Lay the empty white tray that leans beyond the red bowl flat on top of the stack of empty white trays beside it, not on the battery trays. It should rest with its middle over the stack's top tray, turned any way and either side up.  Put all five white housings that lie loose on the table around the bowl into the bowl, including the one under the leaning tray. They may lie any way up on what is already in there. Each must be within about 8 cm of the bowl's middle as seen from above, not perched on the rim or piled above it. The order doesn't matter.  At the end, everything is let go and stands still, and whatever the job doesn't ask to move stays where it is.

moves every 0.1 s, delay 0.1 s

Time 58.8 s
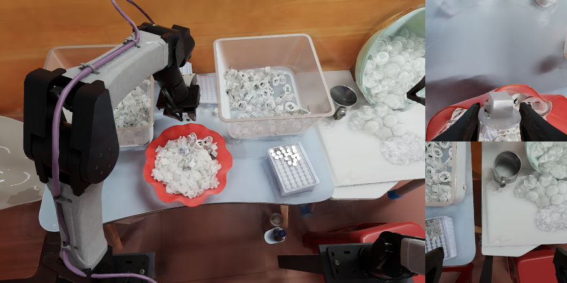C564 R604586319499588547600498506090 L485640335520598492598479497032

L500489477507481506500
L498492474506482506500
L498492474506481506500
L498492476508480506500
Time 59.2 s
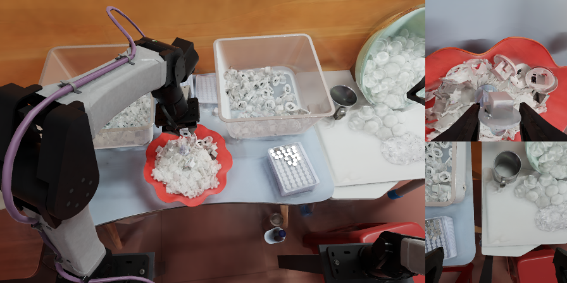C564 R604586319499588547600498506090 L485639323515599494598486512032

L498495475507481506500
L498499474507481506500
L499502478507482506500
L498504481507483505500
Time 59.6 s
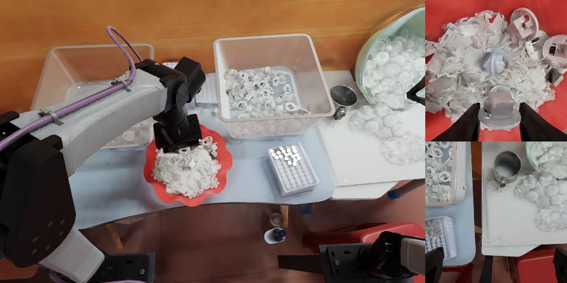C564 R604586319499588547600498506090 L485641310509600496596493527032

L499502486507485504500
L499499496507488503500
L499500501507491502500
L499502503507493501500
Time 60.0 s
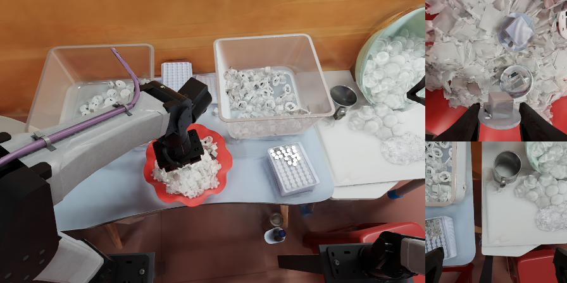C564 R604586319499588547600498506090 L485643304505600497593496537032

L499505501506495501500
L500503501506496501500
L501501503506496501500
L501501504506496500500
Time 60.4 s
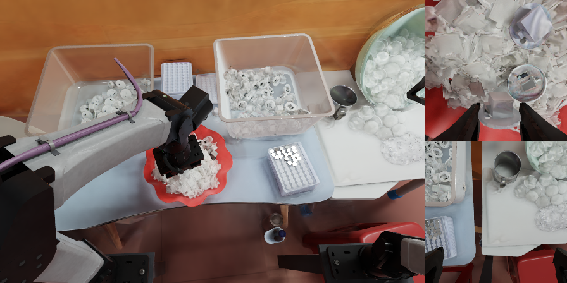C564 R604586319499588547600498506090 L484646302503600497592498540032

L500501504506497500500
L500501503506497500500
L501498505507498500500
L501496507507498500500
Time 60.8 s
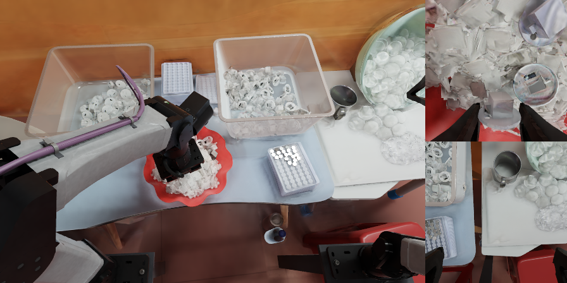C564 R604586319499588547600498506090 L484648300503600497591499542032

L501495508507499500500
L500495508506499500500
L500495507505499501500
L500495507505499501500
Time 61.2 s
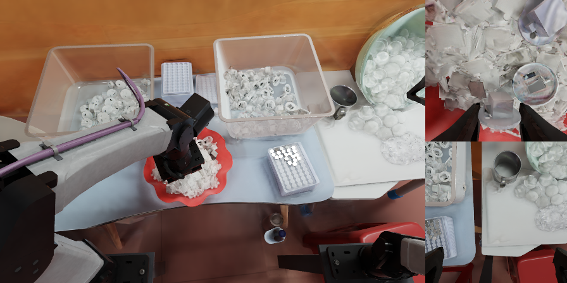C564 R604586319499588547600498506090 L484648301503600499590498543032

L500495507505500500500
L500496506504500500500
L500498504
hold
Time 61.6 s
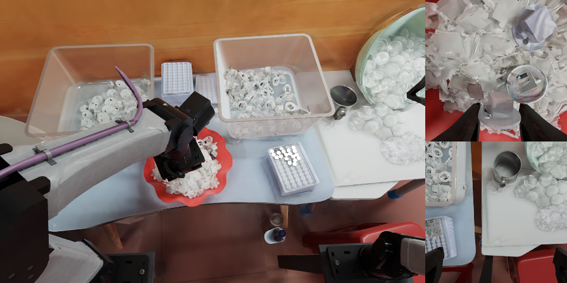C564 R604586319499588547600498506090 L484646302503600503590496543032

hold
hold
hold
L501499500499500500529
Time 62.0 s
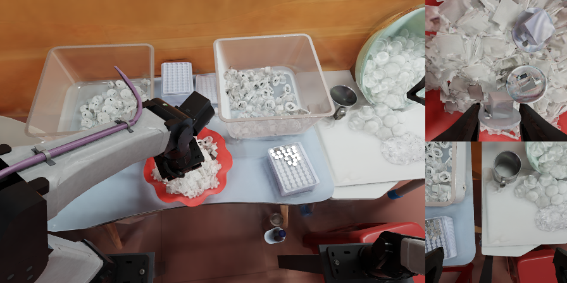C564 R604586319499588547600498506090 L484646302502600503590496543032

L501497500499500500529
L500489499499500500518
L500481499
L504479511499492498500
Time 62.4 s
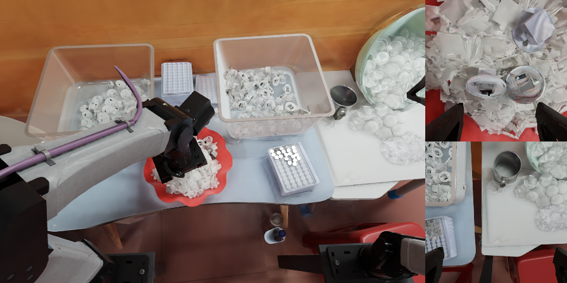C564 R604586319499588547600498506090 L484645302502600503590497543060

L508479524498485496500
L510484532496479495500
L509492534493475495500
L508497530491474495500
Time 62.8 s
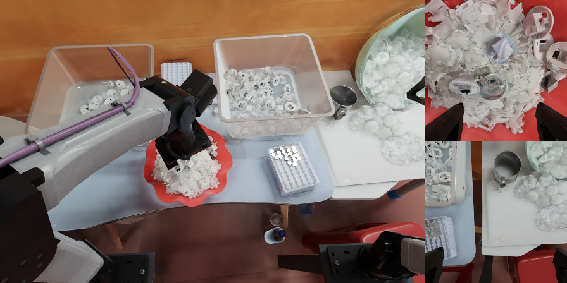C564 R604586319499588547600498506090 L488639313506600506582491557060

L508496528491474494500
L509495528491474493500
L509496529491473493500
L509498528491473493500
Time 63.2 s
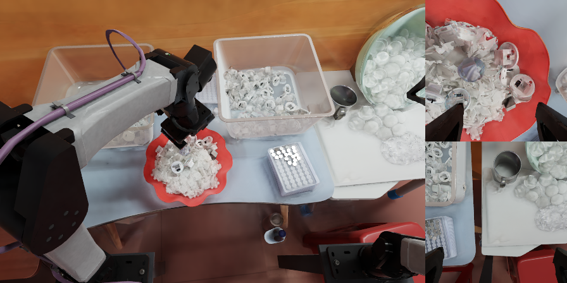C564 R604586319499588547600498506090 L490636325511599506564489576060

L509499528490473493500
L509500527490474492500
L508501528490474491500
L508504526490475491500
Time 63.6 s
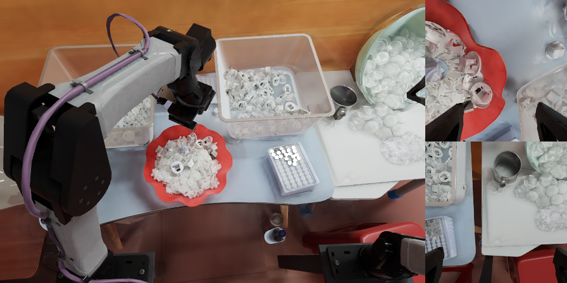C564 R604586319499588547600498506090 L493635336517598506542487590060

L508506525490475490500
L509509523490477490500
L509512521490478489500
L509519520491480487500
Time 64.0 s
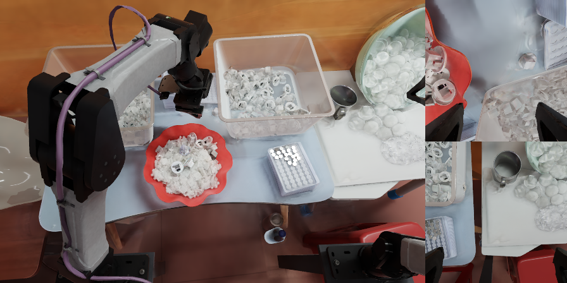C564 R604586319499588547600498506090 L496636346524597506520489597060

L509524519492481486500
L508520514494487489500
L509522510495490490500
L510524506495493492500
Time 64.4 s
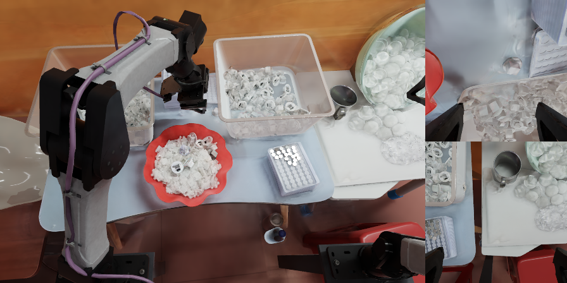C564 R604586319499588547600498506090 L497640351532595508504490599060

L509527503495494492500
L508526503495495493500
L506522502496497494500
L506519502496498495500
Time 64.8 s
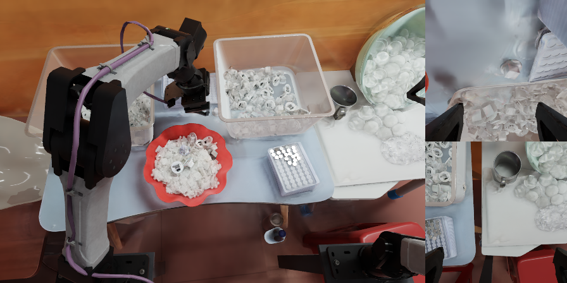C564 R604586319499588547600498506090 L499644352535593508499492600060

L505518501496498496500
L505520500496498496500
L505521498495499497500
L505522498495499497500
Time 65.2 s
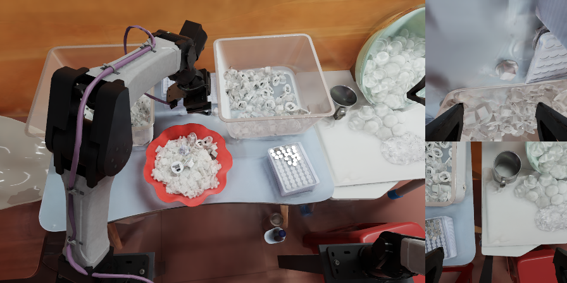C564 R604586319499588547600498506090 L500646353537592510497491600060

L505518498495500497500
L504515497496500497500
L503513495496500497500
L503512495495500497500
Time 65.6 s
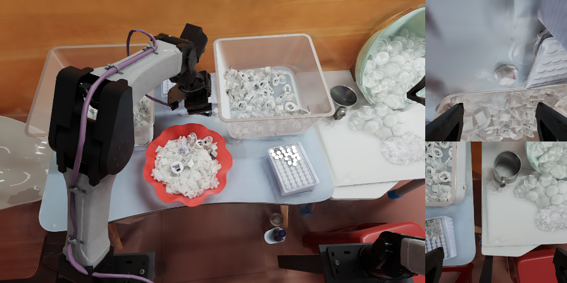C564 R604586319499588547600498506090 L500648353537592510496491599060

L503510495495500497500
L504509496496500497500
L502508497496500498500
L501507498
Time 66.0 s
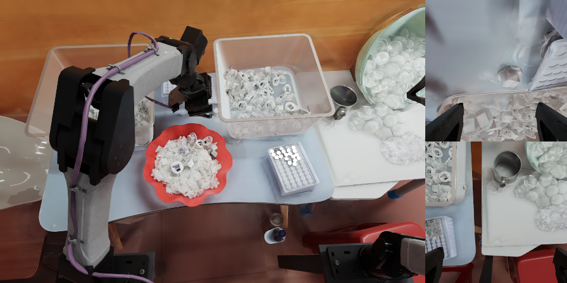C564 R604586319499588547600498506090 L501650352539592508496493600060

L500504499
hold
L499497501
L499497502
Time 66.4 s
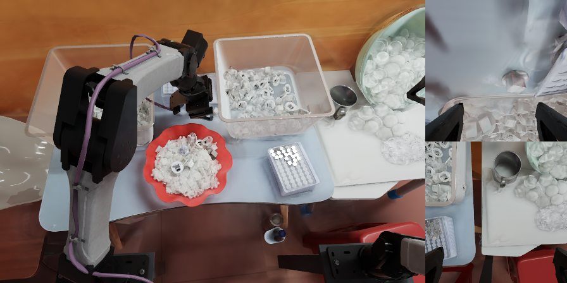C564 R604586319499588547600498506090 L502652352540592506496495600060

L499497502
L499497502
L500497502
L500498501
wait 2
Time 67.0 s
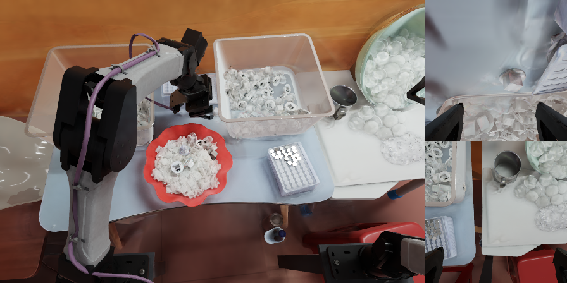C564 R604586319499588547600498506090 L501651352540592506496495600060

hold
L502502501
L505505503
L508508504
L510512504
L510515503
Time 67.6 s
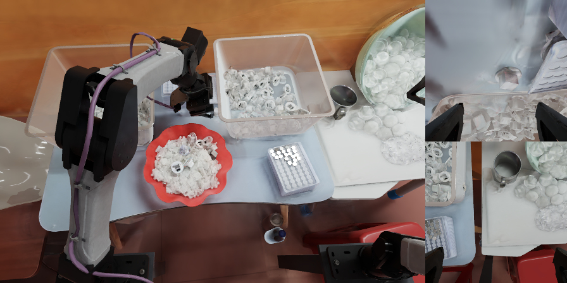C564 R604586319499588547600498506090 L502652354540591507495495600060

L511515503
L512515502502501501500
L511514502
L509513502
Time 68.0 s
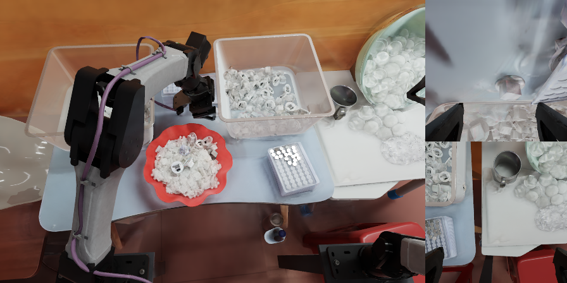C564 R604586319499588547600498506090 L504655354540592506495495600060

L506514501
L505517499499500501500
L505519497
L505519496
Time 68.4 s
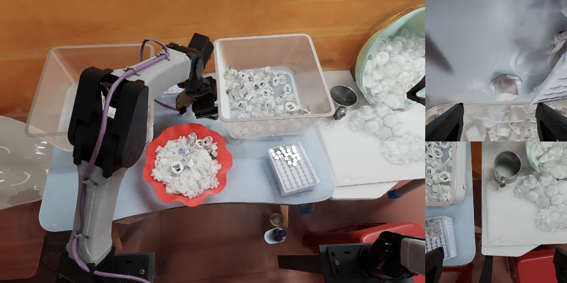C564 R604586319499588547600498506090 L505657355540591507495495600060

L505514497
L505510497
L503509496
L503510496
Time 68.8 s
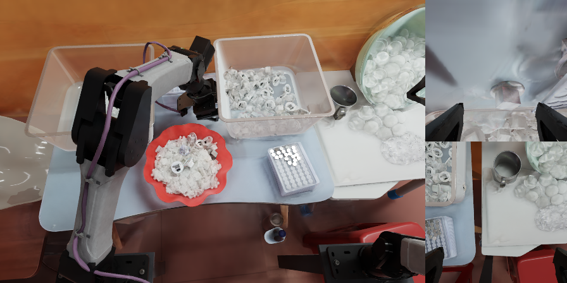C564 R604586319499588547600498506090 L506658355540591507494495600060

L503510495
L503510495
L502509495
L500507497
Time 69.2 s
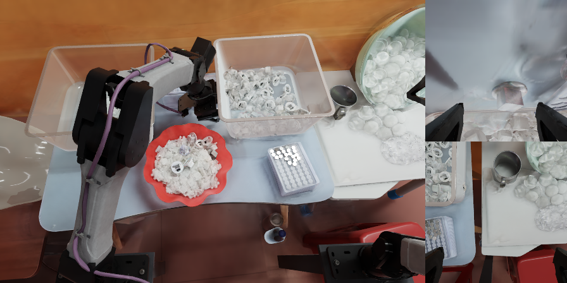C564 R604586319499588547600498506090 L507660354540591506495495600060

L499504499
L498501501
hold
hold
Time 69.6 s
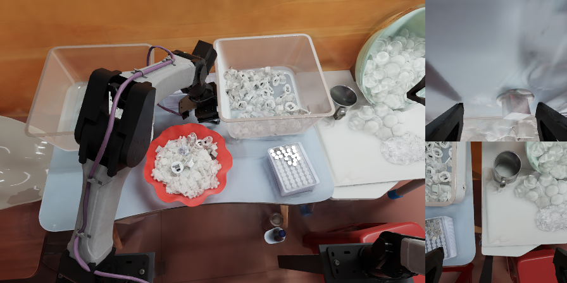C564 R604586319499588547600498506090 L507661354539592506495495600060

hold
L499499500499500500495
L500499500499501500495
L500499500499501500492
L501498501500501500492
L501496502501501499492
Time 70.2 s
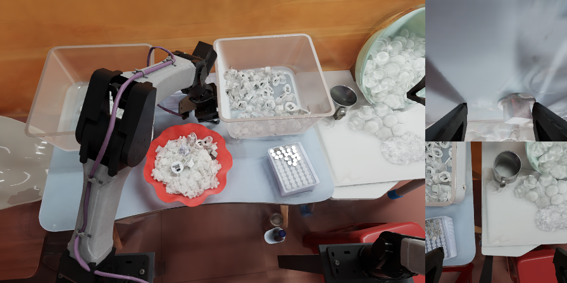C564 R604586319499588547600498506090 L507662354539592505495496600050

L502495502501501499492
L501496501501501499492
L502496501501501499492
L501498500500500500492
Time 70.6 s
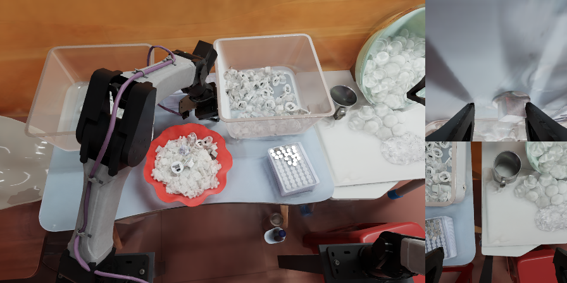C564 R604586319499588547600498506090 L507661354539592506496496600038

L501498500500500500492
L501498500500500500492
L500499500500500500492
L500500500500500500492
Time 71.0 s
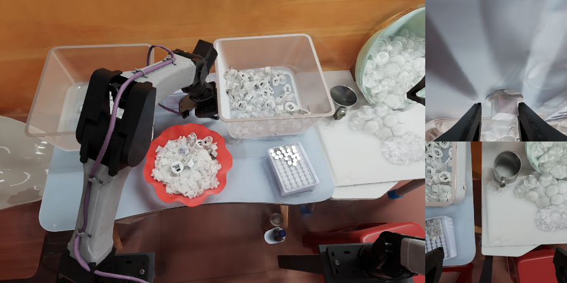C564 R604586319499588547600498506090 L507661354539592506496496600027

L500499500500500500492
L500500500500500500492
L500500500500500500492
L500500500500500500495
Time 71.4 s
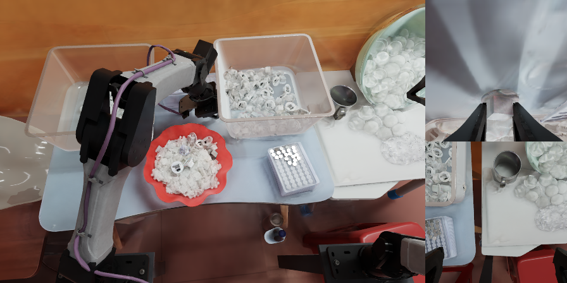C564 R604586319499588547600498506090 L507661354539592506496496600021

L500500500500500500495
L500500500500500500506
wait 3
L494492498499500499500
L489485495498500498500
L481471489498500497500
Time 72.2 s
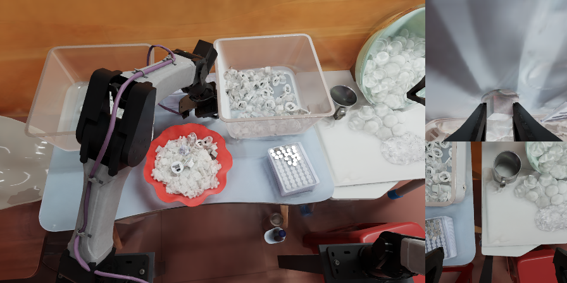C564 R604586319499588547600498506090 L507661354539592505496496600021

L472456485498499497500
L474440477503501502500
L482430471507503507500
L489441461511507513500
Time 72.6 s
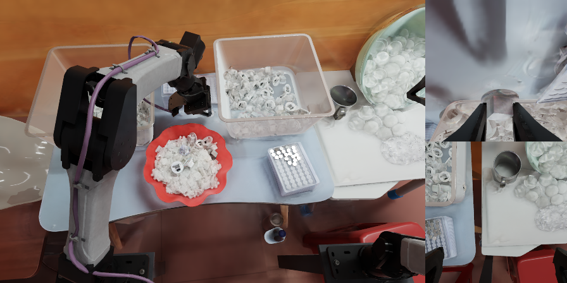C564 R604586319499588547600498506090 L499647350539592506495496600021

L492457454512508518500
L490479449513510519500
L487492452514509518500
L485497469513507514500
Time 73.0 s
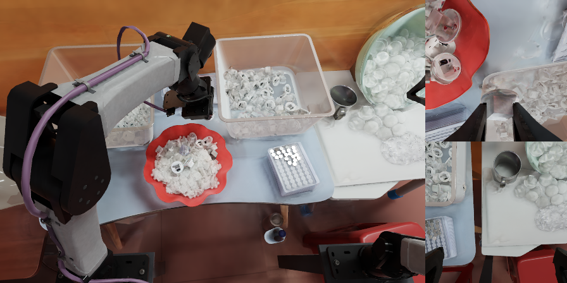C564 R604586319499588547600498506090 L499636332526596511509486599021

L488499476516507511500
L491500479518508510500
L491501480516506508500
L495502484515506506500
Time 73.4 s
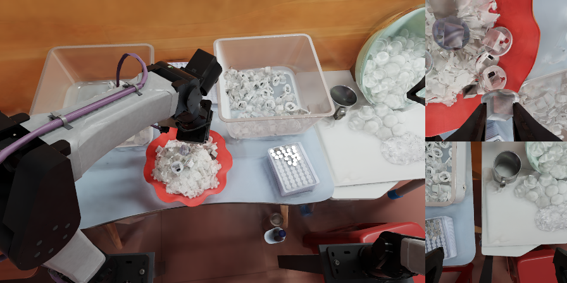C564 R604586319499588547600498506090 L496638320517597518520479596021

L497504491515505504500
L495508491513505505500
L495506493512504504500
L498500499511503502500
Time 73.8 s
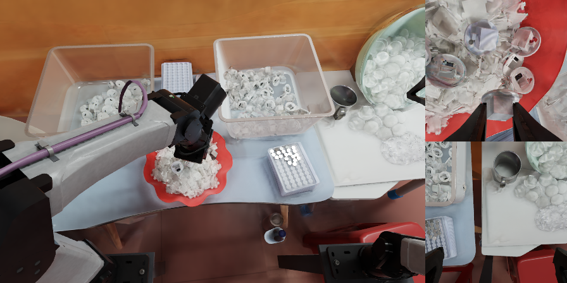C564 R604586319499588547600498506090 L495642315514596524527473592021

L498500502510501501500
L498501503509500501500
L498504501507500501500
L498504500507500501500
